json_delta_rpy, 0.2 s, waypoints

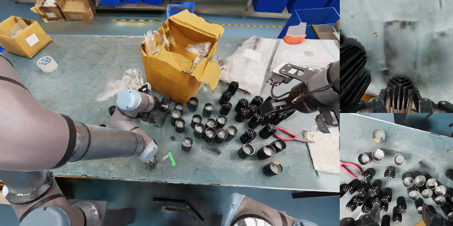R 344 -299 308, 26 6 -96, -21 98 0, 70. L 528 72 32, 46 -33 -82, 28 94 -21, 47. Camera 72 -1 750, 50 4 -87, 5 -100 -2

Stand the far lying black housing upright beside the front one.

{"right": {"position": {"x": 0.0, "y": 0.0, "z": 0.1}}, "left": {"position": {"x": -2.7, "y": 2.5, "z": 38.7}, "rotation": {"roll": 5.3, "pitch": -0.1, "yaw": -4.8}, "grip": 0.08}}
